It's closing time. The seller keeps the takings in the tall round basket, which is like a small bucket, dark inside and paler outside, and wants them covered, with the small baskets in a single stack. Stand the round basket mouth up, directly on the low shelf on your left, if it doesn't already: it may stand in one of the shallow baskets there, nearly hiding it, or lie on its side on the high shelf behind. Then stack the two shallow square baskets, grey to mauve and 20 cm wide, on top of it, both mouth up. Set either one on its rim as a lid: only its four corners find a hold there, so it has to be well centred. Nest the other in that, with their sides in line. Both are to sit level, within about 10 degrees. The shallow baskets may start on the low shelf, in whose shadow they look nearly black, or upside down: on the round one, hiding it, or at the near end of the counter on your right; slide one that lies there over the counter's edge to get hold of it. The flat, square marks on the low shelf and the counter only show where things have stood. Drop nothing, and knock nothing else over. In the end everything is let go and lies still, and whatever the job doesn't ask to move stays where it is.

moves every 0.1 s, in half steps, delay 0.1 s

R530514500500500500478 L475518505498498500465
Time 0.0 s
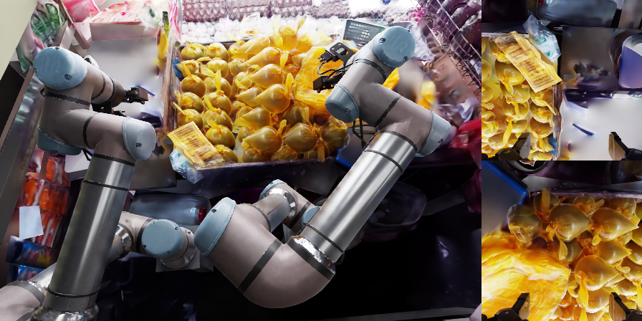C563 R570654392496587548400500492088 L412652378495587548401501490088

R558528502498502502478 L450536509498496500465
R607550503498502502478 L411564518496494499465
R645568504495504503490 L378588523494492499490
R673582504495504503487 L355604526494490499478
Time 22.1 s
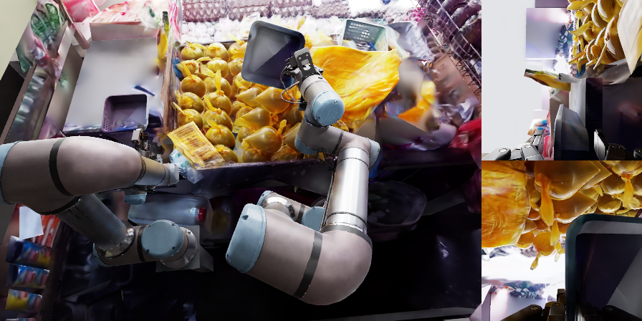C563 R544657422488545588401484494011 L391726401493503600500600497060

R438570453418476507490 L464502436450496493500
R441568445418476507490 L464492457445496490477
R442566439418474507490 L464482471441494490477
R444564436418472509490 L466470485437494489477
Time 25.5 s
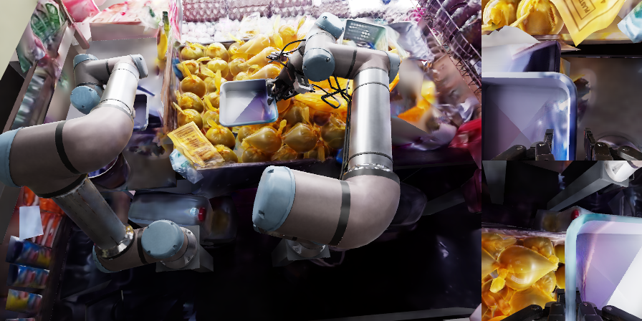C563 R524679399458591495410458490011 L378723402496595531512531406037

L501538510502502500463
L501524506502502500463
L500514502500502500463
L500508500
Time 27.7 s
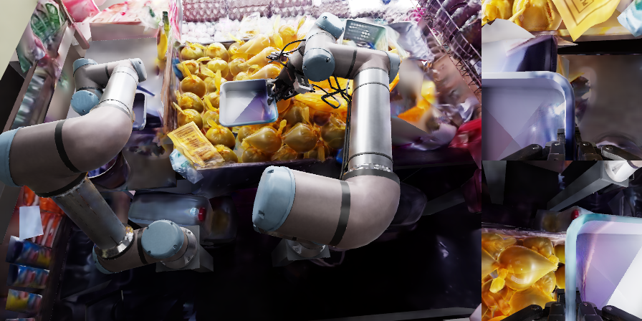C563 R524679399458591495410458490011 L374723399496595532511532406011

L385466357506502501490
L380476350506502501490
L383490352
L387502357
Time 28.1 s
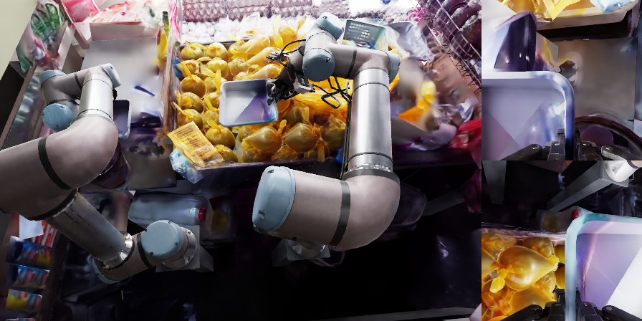C563 R524679399458591495410458490011 L359720380496594535510535407011

L392510362
L395516366
L411516385
L423518400
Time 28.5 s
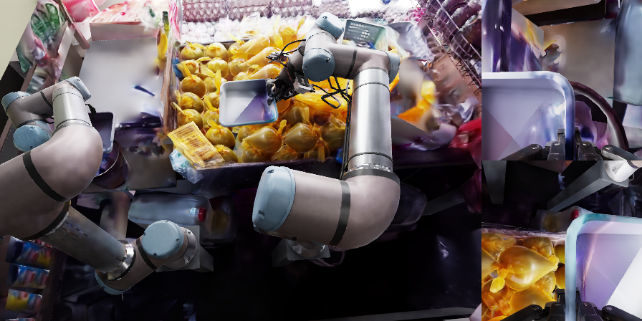C563 R524679399458591495410458490011 L347721366496593535510535407011

L449512430
L468508457
L483502477
L491500489
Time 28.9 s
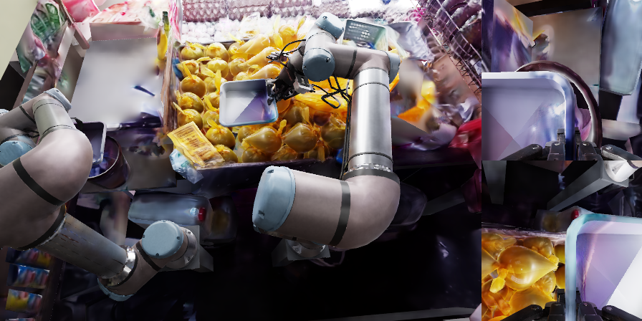C563 R524679399458591495410458490011 L341723358496594535510535407011

L495498495
hold
hold
hold
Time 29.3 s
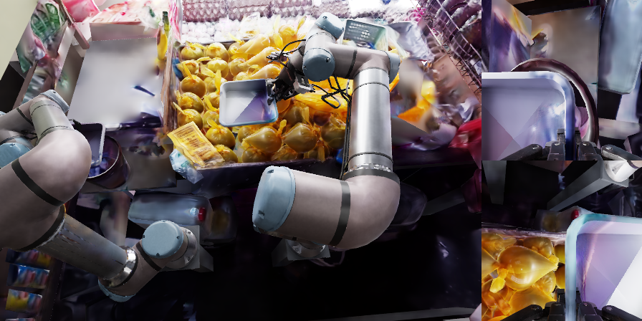C563 R524679399458591495410458490011 L340722357496594535510535407011

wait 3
L508512499498500500490
L516524498496500499490
L522540499494498499490
L527552498492498499490
L520556499494498499490
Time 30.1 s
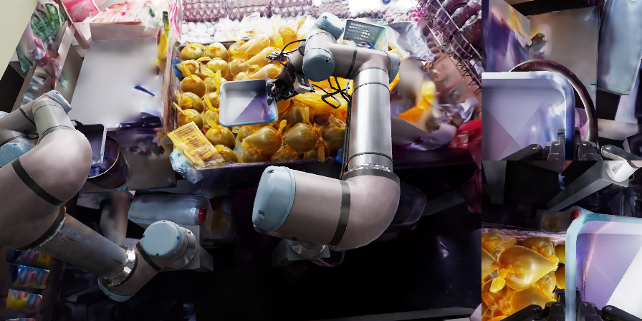C563 R524679399458591495410458490011 L343726357496594533511534406011

L514556498
R466506497 L508550499
R432510497 L504542499
R378520493 L502530498
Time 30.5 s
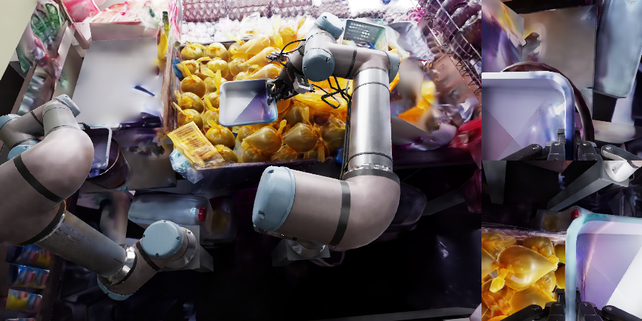C563 R523679399459591496410458490011 L344731357496595532511532406011

R334530489 L502520498
R302534487 L502512498500500500518
R282538486 L502506498500500500518
R272540482 L500504500500500500518
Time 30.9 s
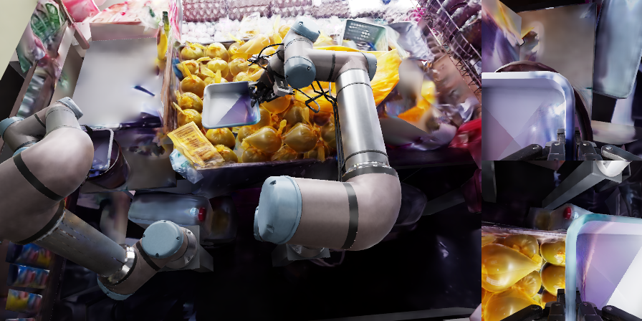C563 R500683398459591496410458490011 L344733357496595532511532406015

R268540482 L500504500500500500518
R266540482 L501486494500500500511
R264540481 L502470488
R264538483 L503442478
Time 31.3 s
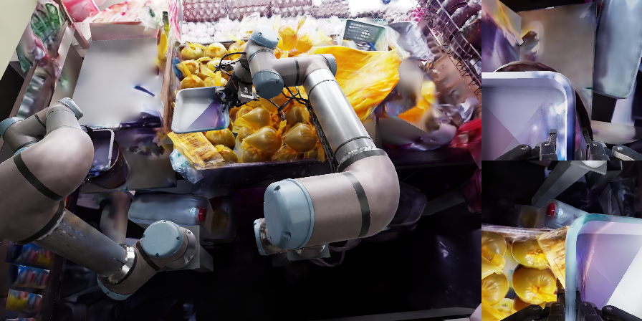C563 R475687397459591495410458490011 L344733357497595532511532406029

R264540483 L502416472
R264540483 L508396457
R264540483 L514382441502496500500
R264540481 L525370419504492501500
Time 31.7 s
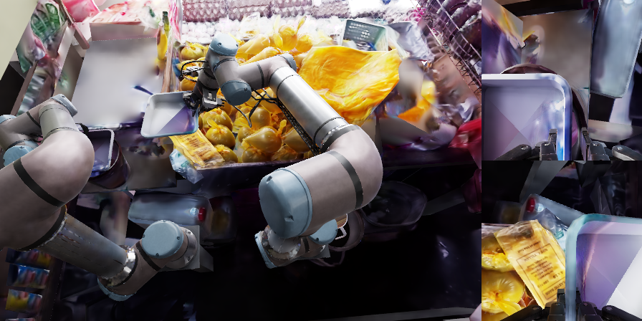C563 R447692395458591495410458490011 L345724353497595532511532406029

R264540481 L536362400506488501500
R266540482500502502490 L542358385508486501500
R266542484 L550356376508484501500
R266542484 L546372385508486501500
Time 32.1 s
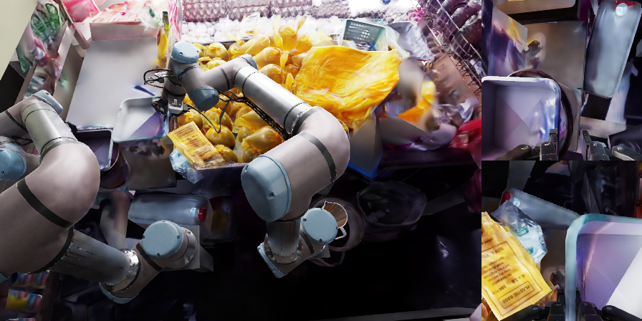C563 R419696394458591495410458490011 L349707341495594534516535407029

R266542484 L540390401508488503500
R272544482 L530422429506492503500
R278546483 L519450454
R298552484 L512472475
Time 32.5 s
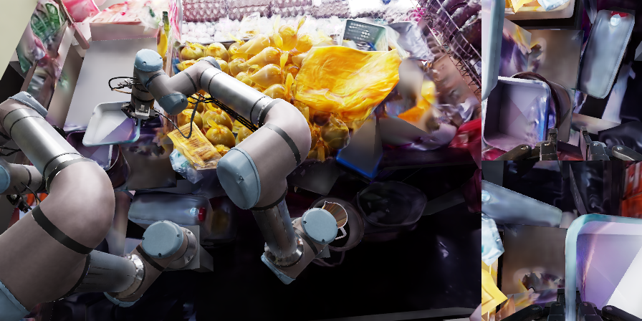C563 R388702392458590496410457491011 L353695330492593537520537409029

R316558485 L506486487
R334564485 L503492492
R349568485 L503496496
R373562486 L502496498
